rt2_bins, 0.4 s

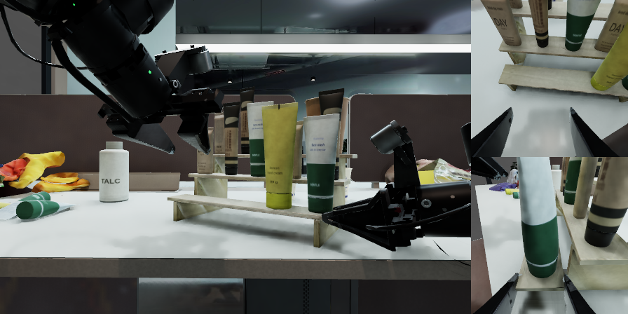R 317 -134 39, 54 83 -17, 84 -55 -1, 49. L 334 70 128, 74 -33 -58, -42 -91 -2, 57. Camera -38 -5 116, 100 2 0, 2 -100 0

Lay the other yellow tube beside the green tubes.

0 128 128 128 128 128 128 134 114 94 135 117 104 116 91
